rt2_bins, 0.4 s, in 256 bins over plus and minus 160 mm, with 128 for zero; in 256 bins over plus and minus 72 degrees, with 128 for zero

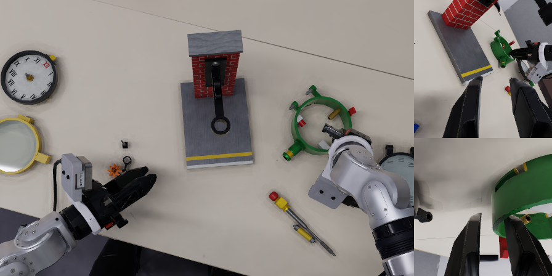R 351 -231 31, 48 -14 -87, 29 96 1, 21. L 222 80 94, 71 -67 -23, -33 -60 73, 25. Camera 142 -30 848, 20 4 -98, 18 -98 0

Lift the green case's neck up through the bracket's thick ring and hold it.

0 127 128 128 128 128 128 192 102 170 96 176 118 102 179
